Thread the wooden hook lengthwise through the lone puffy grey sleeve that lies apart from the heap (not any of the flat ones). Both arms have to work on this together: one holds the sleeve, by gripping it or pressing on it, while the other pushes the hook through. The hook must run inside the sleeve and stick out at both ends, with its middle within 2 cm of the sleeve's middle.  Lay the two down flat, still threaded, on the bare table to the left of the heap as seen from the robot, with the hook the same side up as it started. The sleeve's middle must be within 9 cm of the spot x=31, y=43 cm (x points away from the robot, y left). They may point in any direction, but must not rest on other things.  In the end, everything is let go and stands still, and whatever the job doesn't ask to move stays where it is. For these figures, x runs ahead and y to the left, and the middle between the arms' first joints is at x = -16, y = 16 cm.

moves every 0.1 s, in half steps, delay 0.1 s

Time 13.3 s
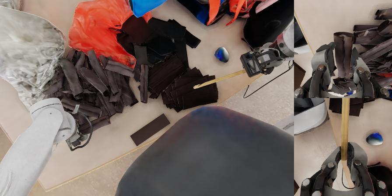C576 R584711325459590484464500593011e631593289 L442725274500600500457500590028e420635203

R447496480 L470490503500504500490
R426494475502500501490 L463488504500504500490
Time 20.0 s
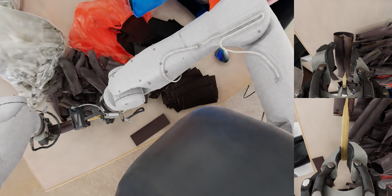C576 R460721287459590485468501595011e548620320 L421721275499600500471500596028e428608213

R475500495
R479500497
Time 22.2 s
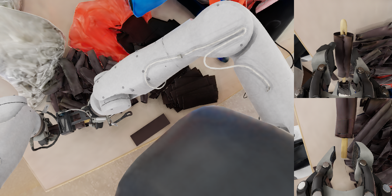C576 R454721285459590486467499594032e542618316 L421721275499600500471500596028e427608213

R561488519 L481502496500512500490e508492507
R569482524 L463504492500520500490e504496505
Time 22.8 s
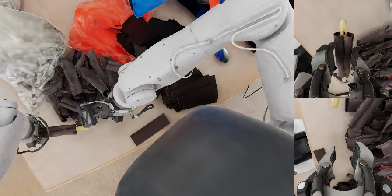C576 R470716290459590486466499594032e557612321 L413722274501600501493499600028e428608214

R543482514 L460516488498520503490
R543480514 L468520488499522502490
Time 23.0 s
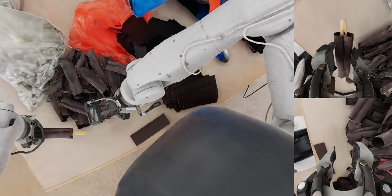C576 R476714292459590486467499594032e561610322 L408724273500600500502500600028e429609215

R555474516 L467528492500532500490
R540482514 L474524489497520501490
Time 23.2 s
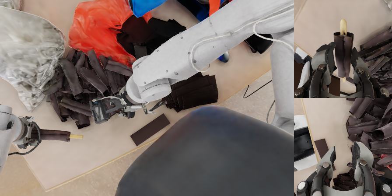C576 R481712293459590486466499594032e566608323 L405726273500600501514499599028e429611216

R530484513 L479530492497520501490
R533482510 L477538496499532502490
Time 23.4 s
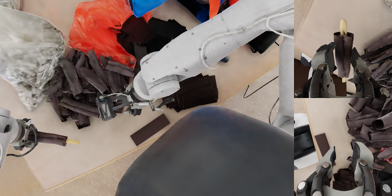C576 R483711294459590486467499594032e571607323 L403728273500600501520499598028e429613217

R531484511 L476554490499536502490
R518488508 L482554492499532502490
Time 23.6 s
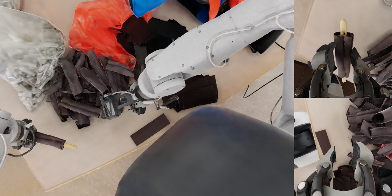C576 R487709295459590486467499594032e574606323 L401733272500600501533499594028e429617219

R510494503 L489538491497520501490
R503498502 L494532494497510501490
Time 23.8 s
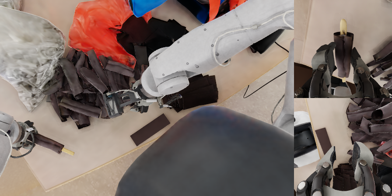C576 R488708296458590486467499594032e575605323 L400737271500600501541500591028e429620220

L494530499
L498532496500504500490
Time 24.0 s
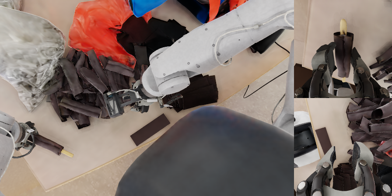C576 R488708295458590486467499594032e576605323 L399740271500600501543500590028e430622221

L498524496
L498518496499504502490
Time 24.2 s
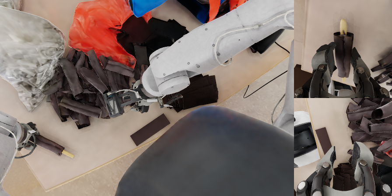C576 R488708295459590486467499594032e576605323 L399742271500600501544499590028e430624221

L498516499
L498516499
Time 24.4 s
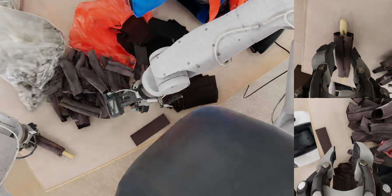C576 R488708296459590486467499594032e576605323 L399743271499600501545500589028e430625222

L497516498
L498510499
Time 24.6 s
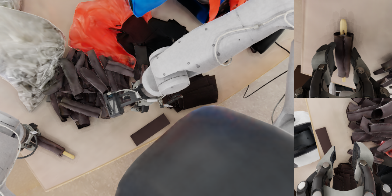C576 R488708296459590486467499594032e576605323 L399745271499600500545500589028e430626222

L498508499
L498508499
